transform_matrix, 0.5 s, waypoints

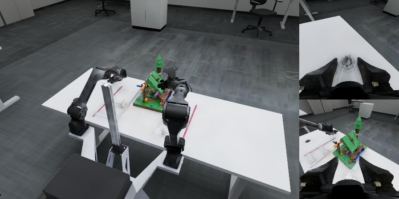R 312 -138 281, 64 56 -53, 66 -75 1, 60. L 560 401 28, 40 67 -63, 86 -50 1, 57. Camera -614 -423 926, 72 31 -62, 38 -92 -1
right matrix: 0.389 0.663 0.640 0.312 0.354 -0.749 0.560 -0.138 0.850 0.008 -0.526 0.281; gripper: 0.060
left matrix: 0.308 0.864 0.398 0.560 0.550 -0.503 0.666 0.401 0.776 0.014 -0.630 0.028; gripper: 0.057

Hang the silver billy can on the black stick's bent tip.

right matrix: 0.388 0.663 0.640 0.312 0.354 -0.748 0.561 -0.138 0.851 0.009 -0.526 0.281
left matrix: 0.316 0.863 0.394 0.562 0.552 -0.505 0.663 0.402 0.772 0.008 -0.636 0.019; gripper: 0.039
